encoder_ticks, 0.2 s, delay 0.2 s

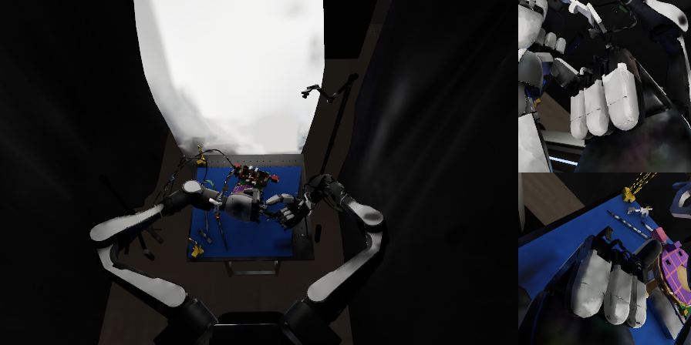R joints -30 -72 94 63 -79 15, 367 -59 142, 33 94 4, 55 -23 80, 25, tips 47 100 66, 49 48 71, 27 75 4, 40 74 -11, 54 71 -26. L joints 12 -59 57 87 -61 47, 362 -27 216, 19 -45 -87, -63 -74 25, 11, tips 31 -93 69, 27 -57 71, 13 -73 13, 26 -76 -3, 41 -77 -15. Camera -139 -24 1206, 53 0 -85, 0 -100 0
1704,1228,3118,2768,1149,2224,25,47,100,66,49,48,71,27,75,4,40,74,-11,54,71,-26,2189,1376,2699,3041,1357,2583,11,31,-93,69,27,-57,71,13,-73,13,26,-76,-3,41,-77,-15

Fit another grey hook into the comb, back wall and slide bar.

1697,1230,3099,2791,1129,2276,31,47,99,66,49,49,71,27,75,4,40,74,-11,54,71,-26,2189,1376,2699,3041,1357,2583,0,31,-93,69,27,-57,71,13,-73,13,26,-76,-3,41,-77,-15
